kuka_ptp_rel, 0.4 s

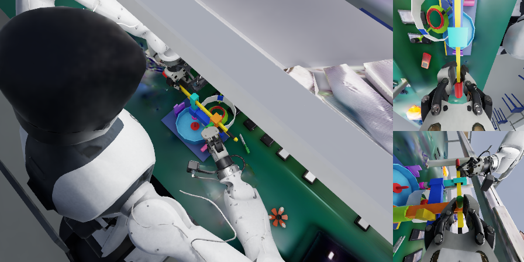R joints 22 -15 -61 -119 -110 45 -24, 307 -112 265, 30 95 9, 2 -10 99, 16. L joints -55 -67 46 -108 -21 -29 -42, 355 68 280, -2 -21 -98, -100 -1 2, 8. Camera 54 -318 1131, 24 25 -94, 71 -70 0

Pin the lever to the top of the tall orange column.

R: PTP_REL {A1 -4.07, A2 1.66, A3 4.91, A4 -0.06, A5 -0.74, A6 -1.65, A7 -0.73}
R: GRIP(28.6)
L: PTP_REL {A1 -4.02, A2 -8.70, A3 -1.76, A4 6.00, A5 -10.36, A6 -2.43, A7 -11.64}
L: GRIP(0.0)
